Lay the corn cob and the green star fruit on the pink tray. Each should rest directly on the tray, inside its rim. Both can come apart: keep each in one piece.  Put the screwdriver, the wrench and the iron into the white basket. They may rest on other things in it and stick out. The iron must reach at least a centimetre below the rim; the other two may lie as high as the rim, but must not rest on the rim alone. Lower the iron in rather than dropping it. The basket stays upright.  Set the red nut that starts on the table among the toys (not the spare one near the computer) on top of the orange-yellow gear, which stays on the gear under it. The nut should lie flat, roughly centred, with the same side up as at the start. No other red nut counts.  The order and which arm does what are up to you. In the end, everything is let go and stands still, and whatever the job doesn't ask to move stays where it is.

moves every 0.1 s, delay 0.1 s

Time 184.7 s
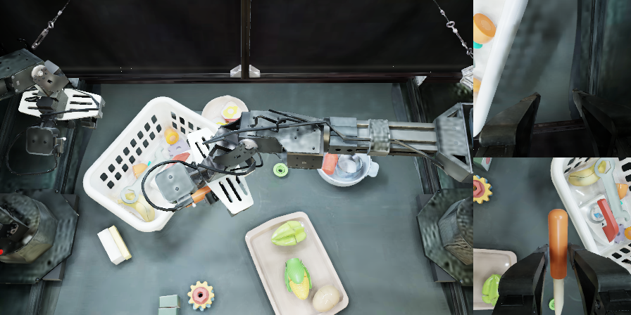C563 R477670317459591493456487589019 L416681360501600507400501508035

R460473519491519513490
R461473520491519512490
R461472520490519514490
R461472519490518515490
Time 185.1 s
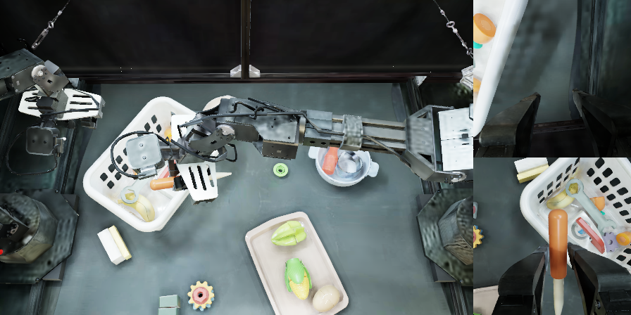C563 R464666322449586493478495597019 L416681360501600507400501508035

R461470520490518517490
R462470520490517517490
R463474520489517518490
R463477520489516518490
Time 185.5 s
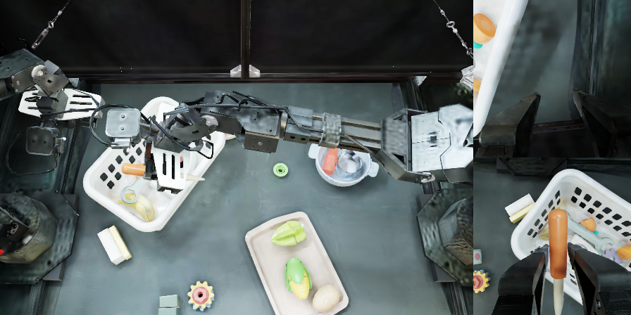C563 R451663326436577494498506600019 L416681360501600507400501508035

R466488519489514516490
R469497518490513515490
R477506516492510511490
R483510513494508508490
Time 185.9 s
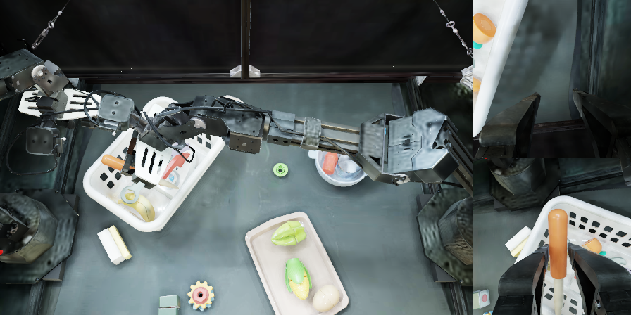C563 R441669330427568494510519598019 L416681360501600507400501508035

R490515511496506503490
R494519509497504501490
R496517509499503500490
R497511509500502500490
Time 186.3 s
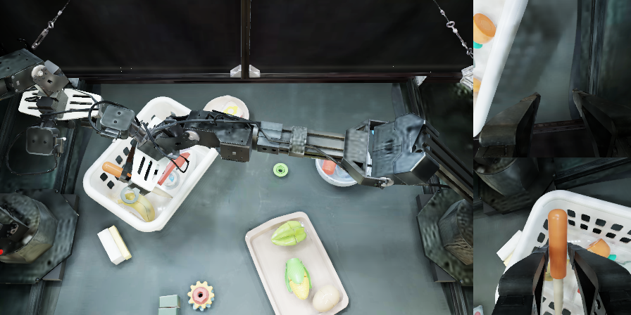C563 R439682331428569494514523596019 L416681360501600507400501508035

R498507508
R497495508500502503490
R497492508500502503490
R497494506
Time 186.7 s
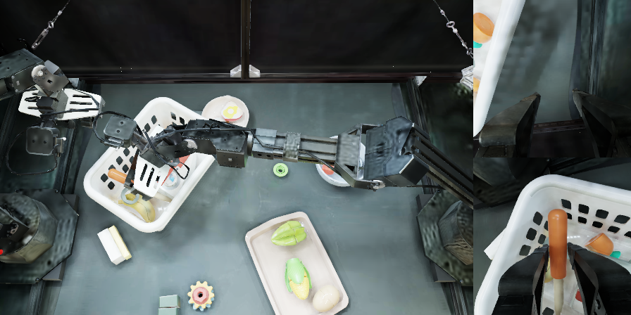C563 R439689331430571494516524596019 L416681360501600507400501508035

R497494506
R497493506501501502490
R497492506
R497490506
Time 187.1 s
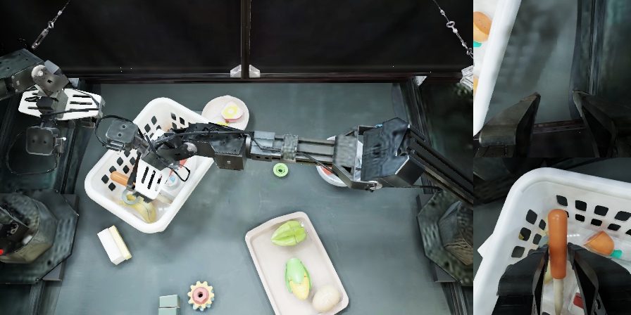C563 R440693331432573494516523596019 L416681360501600507400501508035

R496488506500501504490
R495486506500501504490
R496486506501501503490
R496483507501501504490
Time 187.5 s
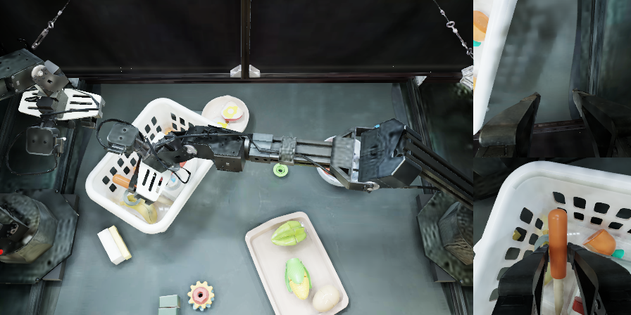C563 R440696331432573493516524596019 L416681360501600507400501508035

R496480507501502504490
R495480506501502504490
R495480506501501504490
R495479506501501504490
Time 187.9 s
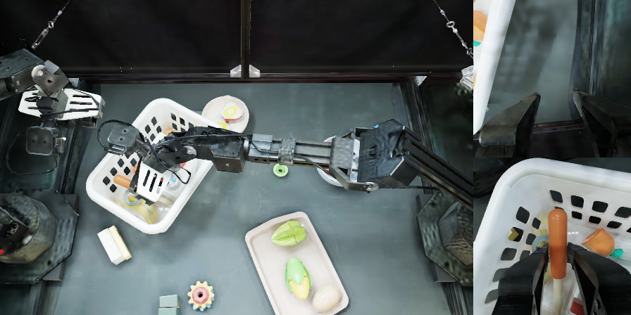C563 R440696331432573494516523596019 L416681360501600507400501508035

R496481505500501504490
R497483504500501504490
R497485504500501503490
R498486503
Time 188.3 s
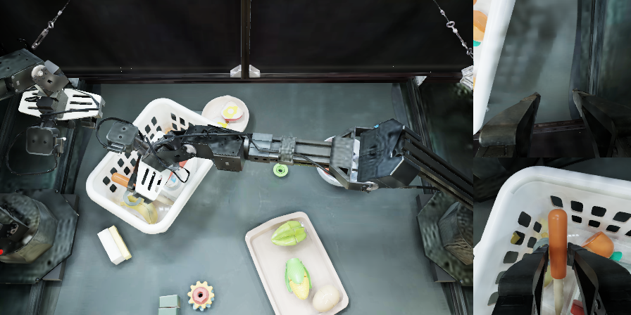C563 R439694332431572494517524596019 L416681360501600507400501508035

R499490502
R500492501
R500495500
hold
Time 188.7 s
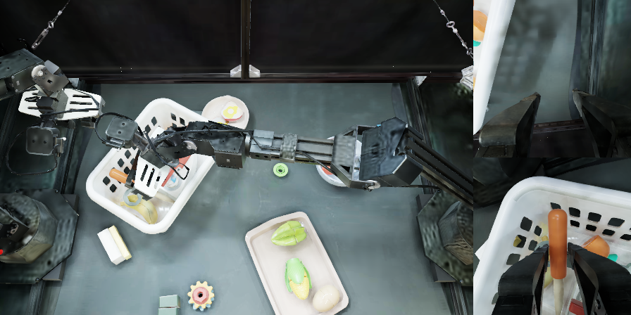C563 R439691333430571495516523596019 L416681360501600507400501508035

R500502500
R500502499
R500502499
R500502500
R500502500
R500502500
R500502500
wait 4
R503504500
R505507500
R506507500
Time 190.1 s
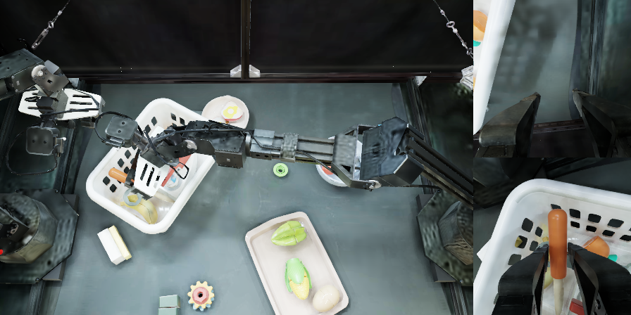C563 R439693332430571494517524596019 L416681360501600507400501508035

R504503500
R503502501
R503503501
R503503501
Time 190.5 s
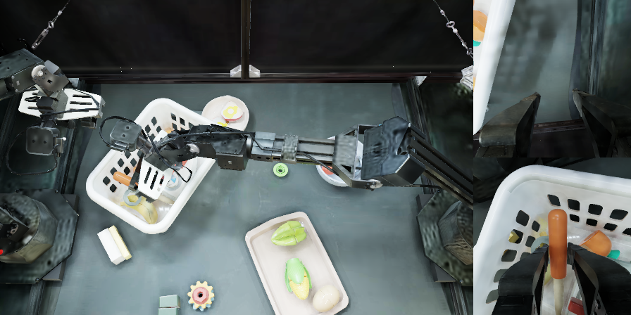C563 R440695332430571494517524596019 L416681360501600507400501508035

R499501501
R497501501
R495502500
R493506500
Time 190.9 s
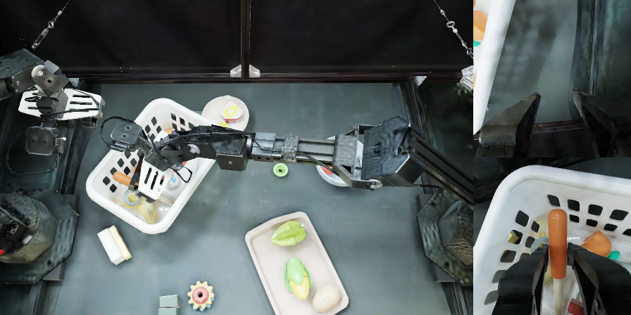C563 R439694333429570495516524596019 L416681360501600507400501508035

R496511499
R499511498
R500511498
R501510498
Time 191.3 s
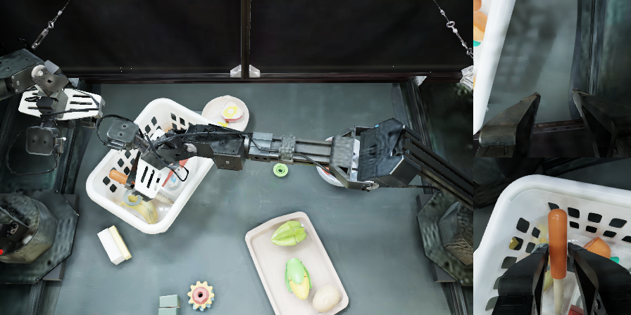C563 R438694333429570495516524596019 L416681360501600507400501508035

R501510499
R501509499
R501509499
R500505499
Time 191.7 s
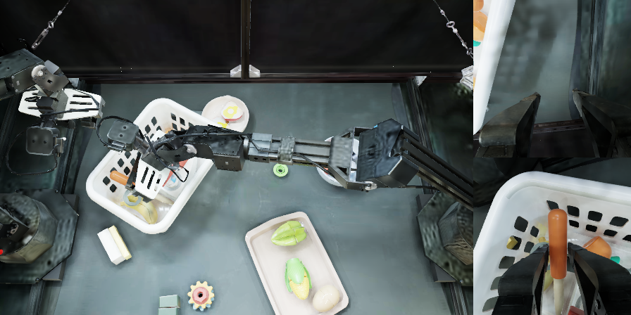C563 R438696333429571495517524596019 L416681360501600507400501508035

R500503499
R500502500
hold
R501502499
R501502499
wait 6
R501502499
R500500500
hold
hold
hold
R500500500500500500514
R499500500500500501512
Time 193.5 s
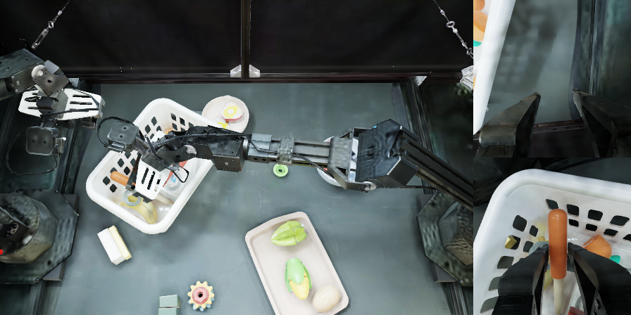C563 R438696333430571495517523596021 L416681360501600507400501508035

R499499500500500501508
R499498500
R500498500
hold
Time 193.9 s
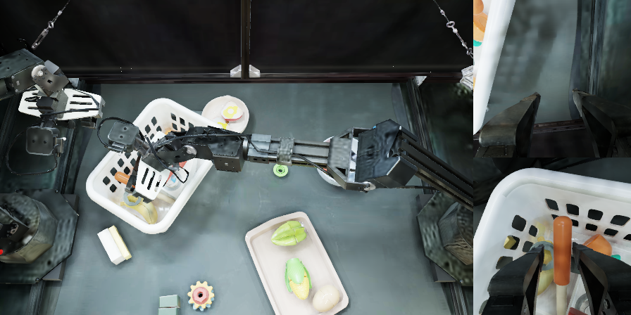C563 R438696333429571495517524596030 L416681360501600507400501508035

R501487500
R502477500
R507459499
R512441499
